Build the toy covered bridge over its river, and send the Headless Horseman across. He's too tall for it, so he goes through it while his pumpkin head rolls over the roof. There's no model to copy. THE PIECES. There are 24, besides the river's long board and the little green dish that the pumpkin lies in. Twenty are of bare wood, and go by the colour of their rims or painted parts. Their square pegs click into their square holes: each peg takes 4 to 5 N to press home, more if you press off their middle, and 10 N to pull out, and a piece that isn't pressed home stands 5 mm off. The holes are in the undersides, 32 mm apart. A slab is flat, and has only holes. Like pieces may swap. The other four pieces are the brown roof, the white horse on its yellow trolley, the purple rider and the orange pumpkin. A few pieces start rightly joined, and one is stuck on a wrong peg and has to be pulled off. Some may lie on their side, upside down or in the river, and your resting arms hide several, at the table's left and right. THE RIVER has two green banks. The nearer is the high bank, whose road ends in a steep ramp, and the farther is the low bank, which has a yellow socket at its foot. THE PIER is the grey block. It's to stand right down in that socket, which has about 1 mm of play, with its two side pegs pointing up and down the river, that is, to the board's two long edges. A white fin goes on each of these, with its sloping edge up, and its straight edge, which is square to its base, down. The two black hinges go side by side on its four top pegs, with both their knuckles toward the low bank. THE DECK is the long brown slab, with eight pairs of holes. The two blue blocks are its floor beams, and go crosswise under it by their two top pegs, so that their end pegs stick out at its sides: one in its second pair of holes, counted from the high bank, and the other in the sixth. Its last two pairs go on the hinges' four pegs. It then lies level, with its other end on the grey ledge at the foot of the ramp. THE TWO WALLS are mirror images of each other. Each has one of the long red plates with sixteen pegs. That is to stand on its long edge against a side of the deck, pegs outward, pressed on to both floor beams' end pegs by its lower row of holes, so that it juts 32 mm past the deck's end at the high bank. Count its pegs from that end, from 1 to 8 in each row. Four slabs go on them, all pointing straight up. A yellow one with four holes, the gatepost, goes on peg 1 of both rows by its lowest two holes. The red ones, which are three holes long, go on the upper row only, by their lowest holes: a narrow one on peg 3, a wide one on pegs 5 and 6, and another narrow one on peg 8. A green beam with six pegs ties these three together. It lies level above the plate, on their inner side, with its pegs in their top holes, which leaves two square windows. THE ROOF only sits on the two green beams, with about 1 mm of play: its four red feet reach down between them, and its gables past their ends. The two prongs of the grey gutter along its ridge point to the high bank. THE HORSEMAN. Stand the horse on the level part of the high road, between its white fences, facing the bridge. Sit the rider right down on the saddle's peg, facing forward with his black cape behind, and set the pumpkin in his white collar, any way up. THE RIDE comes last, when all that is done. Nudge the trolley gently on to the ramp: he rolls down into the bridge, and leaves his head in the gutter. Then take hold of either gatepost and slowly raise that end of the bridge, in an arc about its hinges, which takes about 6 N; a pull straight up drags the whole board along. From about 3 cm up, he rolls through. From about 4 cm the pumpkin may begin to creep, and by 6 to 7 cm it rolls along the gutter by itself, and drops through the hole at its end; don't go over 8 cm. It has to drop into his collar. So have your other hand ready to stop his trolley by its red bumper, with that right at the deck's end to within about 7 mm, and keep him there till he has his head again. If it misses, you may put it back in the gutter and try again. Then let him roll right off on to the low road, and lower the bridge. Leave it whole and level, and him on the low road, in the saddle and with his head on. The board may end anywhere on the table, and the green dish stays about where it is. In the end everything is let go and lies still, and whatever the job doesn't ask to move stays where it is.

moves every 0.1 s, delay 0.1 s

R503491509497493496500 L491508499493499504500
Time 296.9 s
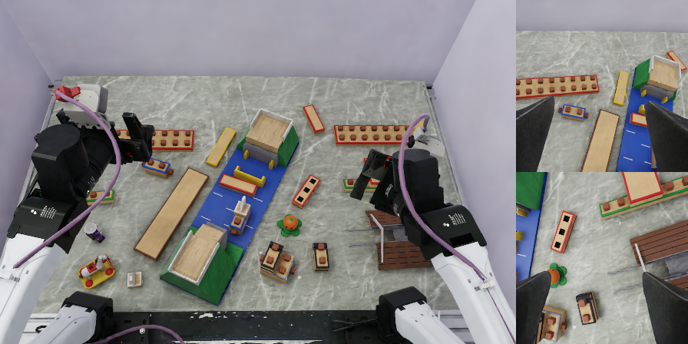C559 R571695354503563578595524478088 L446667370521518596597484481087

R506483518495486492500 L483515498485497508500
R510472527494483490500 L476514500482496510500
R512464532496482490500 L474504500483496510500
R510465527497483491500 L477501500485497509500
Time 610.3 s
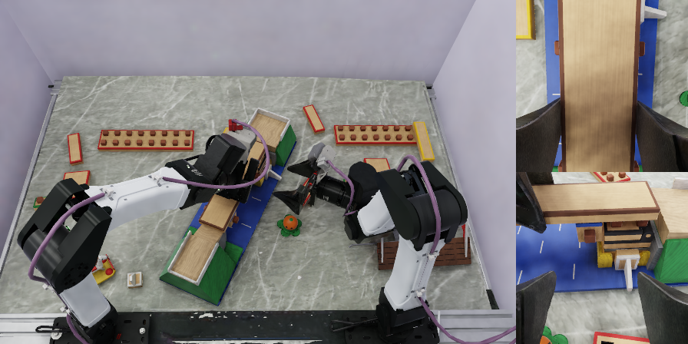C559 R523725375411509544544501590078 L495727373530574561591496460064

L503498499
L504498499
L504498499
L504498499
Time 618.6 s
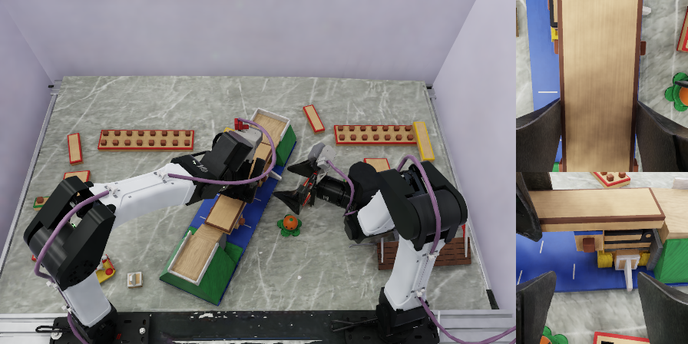C559 R523725375411509544544501590078 L499726372532576556591492459064

L488498499500498504490
L488498499499498504490
L488498499500498504490
L488498499500498504490
L488498499500498504490
L488498499499498504490
L488498499499498504490
L492493501499498503490
L496488504499499502490
L500484507499499501490
L503481509499500500490
L503482509
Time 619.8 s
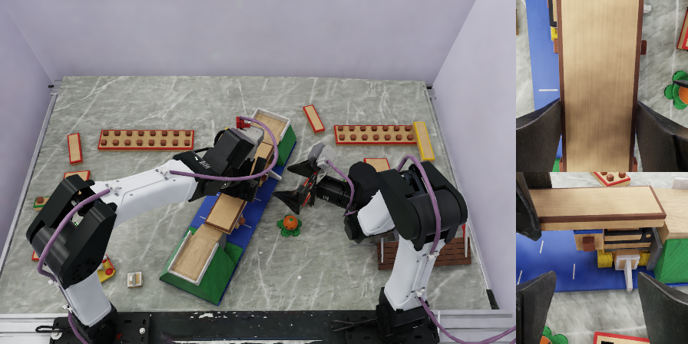C559 R523725375411509544544501590078 L499725370531580551591491458064

L503482513504499498490
L502484515506498497490
L502485516507498497490
L502485516507498497490
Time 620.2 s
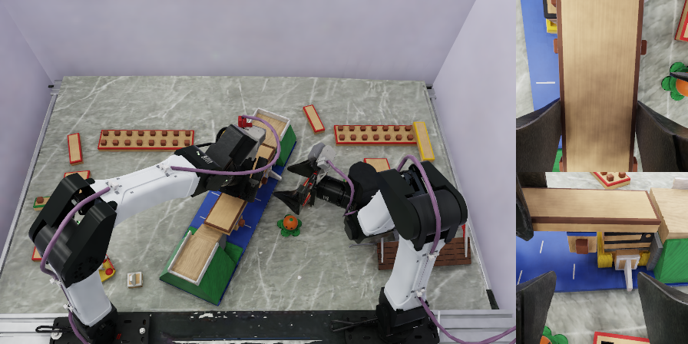C559 R523725375411509544544501590078 L500725370531581549590491458064

L502485516507498497490
L503485516507498497490
L503485514507499497490
L504486513506499497490
L503489511506499497490
L502491509505499498490
L500493507504499499490
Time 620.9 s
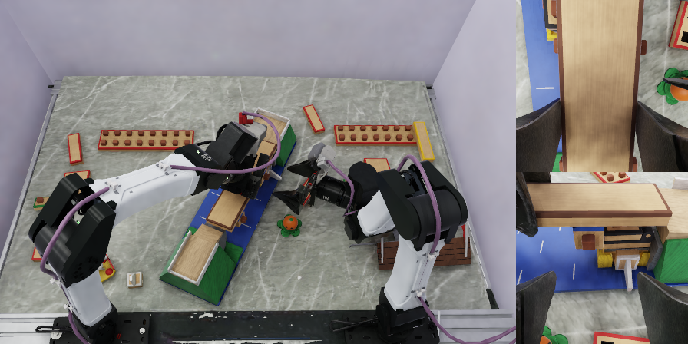C559 R523725375411509544544501590078 L501723372532579552590490458064

L500494505503500499490
L500494505503500499490
L500495505503500499490
L500495505503500499490
L500495505503500499490
L500495505
L500495505
L500495505
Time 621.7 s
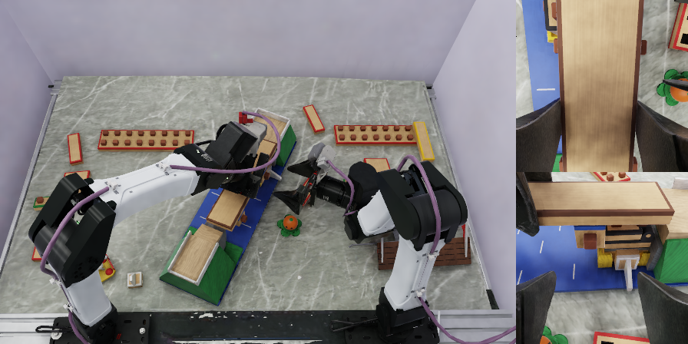C559 R523725375411509544544501590078 L501723372532579552590491458064

L500496504
L500496504
L500496504
L500496504
L501499499500499501490
L501501493499499503490
L501502493499499503490
L497502496499499504490
L494503498500498505490
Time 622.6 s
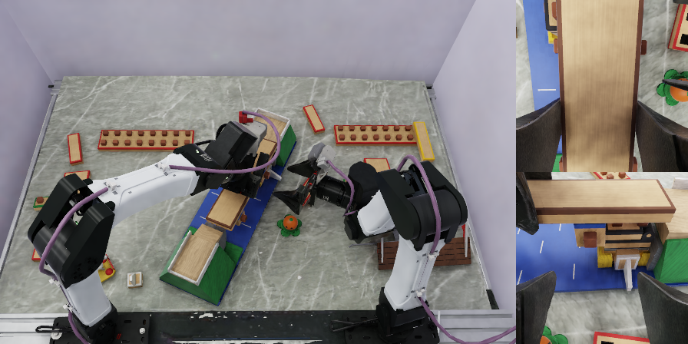C559 R523725375411509544544501590078 L501722372532579552590491458064

L493503498500498505490
L491504499500498506490
L488505500500499508490
L488505500500498508490
L486505501501498508490
L483506503501498509490
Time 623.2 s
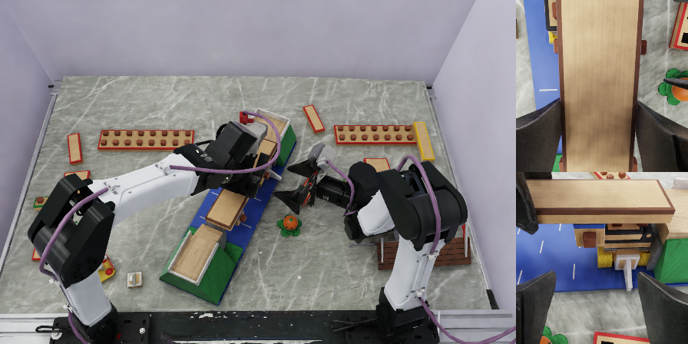C559 R523725375411509544544501590078 L500722372532579552590492457064

L483506503501497509490
L484506503501497508490
L484506502500496508490
L485506502500496507490
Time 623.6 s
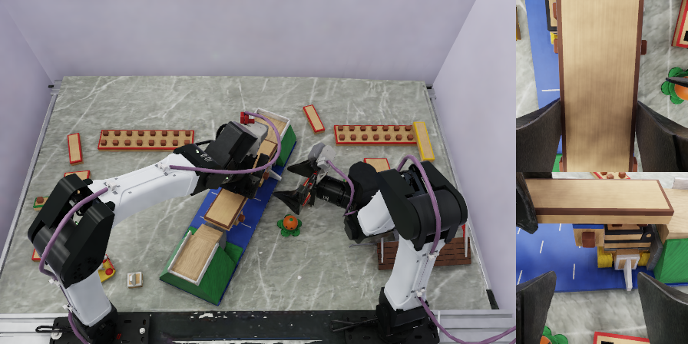C559 R523725375411509544544501590078 L500722372532579552589494455064

L485505502500496507490
L485505502500496507490
L485506502500496507490
L485506502500496507490
L485505502500495507490
L485505502500495507490
L485505502500495507490
L486506502500496506490
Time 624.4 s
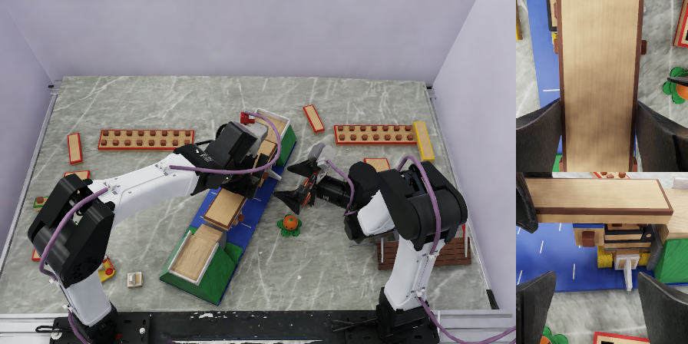C559 R523725375411509544544501590078 L499722372530579553589495455064

L488505501499496506490
L490505500499497505490
L492505499498498504490
L497505497498499502490
